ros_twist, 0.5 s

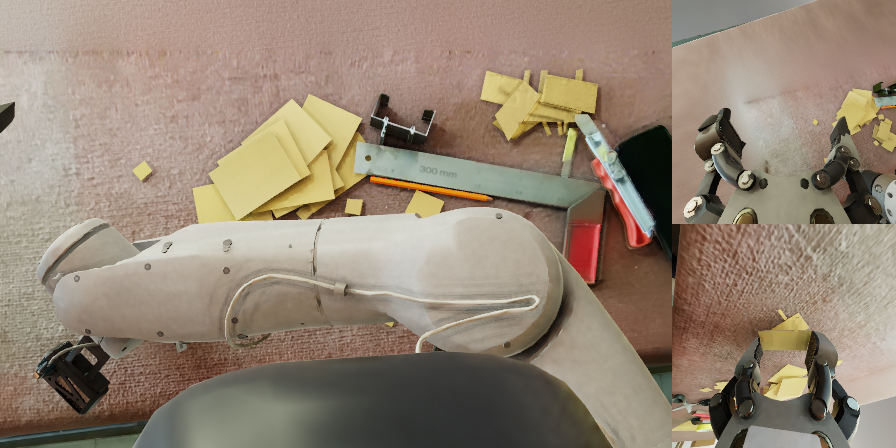R 293 212 27, 6 10 -99, 70 70 11, 62. L 459 344 262, 81 -21 -55, -27 -96 -2, 121. Camera 184 3 928, 21 -1 -98, -3 -100 0

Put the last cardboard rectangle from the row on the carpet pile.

right_twist: {linear: {x: 0.003, y: -0.025, z: 0.067}, angular: {x: -0.01, y: 0.00, z: 0.00}}
right_gripper: {position: 0.072}
left_twist: {linear: {x: 0.000, y: 0.000, z: 0.000}, angular: {x: 0.00, y: 0.00, z: 0.00}}
left_gripper: {position: 0.121}
